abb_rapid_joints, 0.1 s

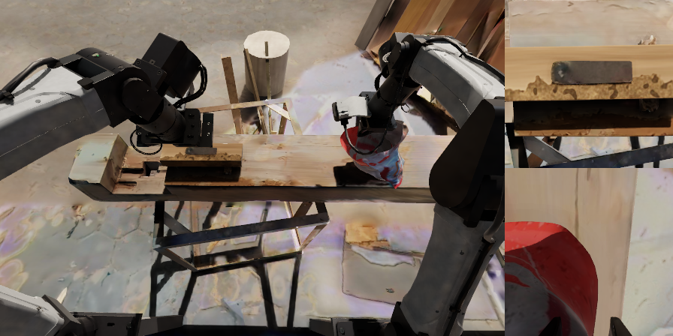R joints -3 129 114 -68 -4 -96, 469 -313 83, 13 7 -99, 99 4 13, 24. L joints -32 102 91 -58 -12 -29, 369 117 172, 41 0 -91, 0 -100 0, 97. Camera 53 -39 585, 50 2 -86, 2 -100 -1
T_ROB_R: MoveAbsJ [-3.1,129.1,114.3,-68.0,-4.4,-95.6], vmax, fine, tool0;
T_ROB_R: g_MoveTo 23.9;
T_ROB_L: MoveAbsJ [-31.5,101.8,90.9,-58.1,-12.5,-29.1], vmax, fine, tool0;
T_ROB_L: g_MoveTo 97.4;

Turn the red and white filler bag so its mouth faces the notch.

T_ROB_R: MoveAbsJ [-3.1,128.2,113.3,-66.7,-5.6,-95.9], vmax, fine, tool0;
T_ROB_R: g_MoveTo 0.0;
T_ROB_L: g_MoveTo 98.0;
